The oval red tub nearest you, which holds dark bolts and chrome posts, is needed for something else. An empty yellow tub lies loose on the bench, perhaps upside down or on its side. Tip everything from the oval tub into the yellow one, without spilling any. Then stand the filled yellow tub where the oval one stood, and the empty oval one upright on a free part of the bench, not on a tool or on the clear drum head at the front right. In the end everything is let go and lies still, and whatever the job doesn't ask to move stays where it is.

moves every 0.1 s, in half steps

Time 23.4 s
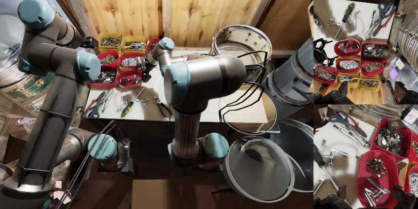C564 R462722414442582501471478593088 L417642392499588548400500497088

R431554450476512502500
R451540463484508502500
R469526475490506501500
R481516484494502502500
R490508492
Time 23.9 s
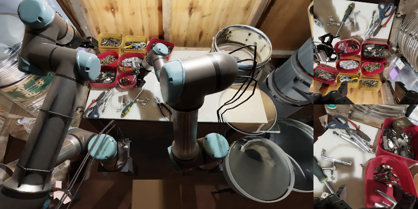C564 R454728408441581496476487596088 L417642392499588548400500497088

R495504495
R497502497
R498502499
hold
R496514499500500500460
R496524501500500500460
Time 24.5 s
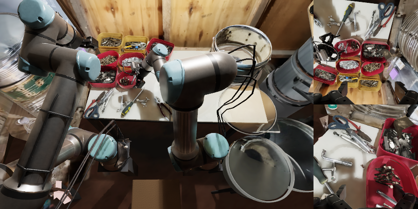C564 R453729407441581495476488596088 L417642392499588548400500497088

R496526501500500500460
R496534501
R494538502500500500460
R494534502500500500471
R497538503500500500485
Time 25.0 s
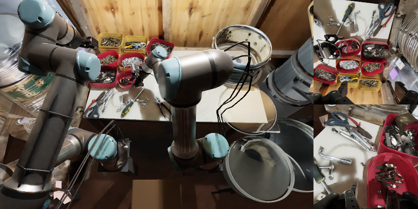C564 R453734407441580495475488596048 L417642392499588548400500497088

R499540502500500500485
R499534502500500500494
R500534500
R500532500
R500526500500500500468
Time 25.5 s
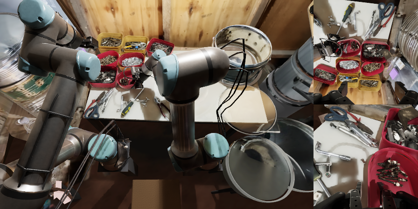C564 R452740407441580495475488596032 L417642392499588548400500497088

R500520500500502500468
R501512502500502500468
R501508502
R501504502500500500480
R500502500500500500495
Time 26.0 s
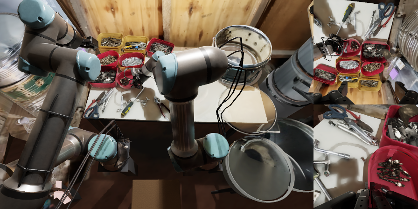C564 R452741408441580495476488596003 L417642392499588548400500497088

hold
hold
R502492499
R502484499
R502456499
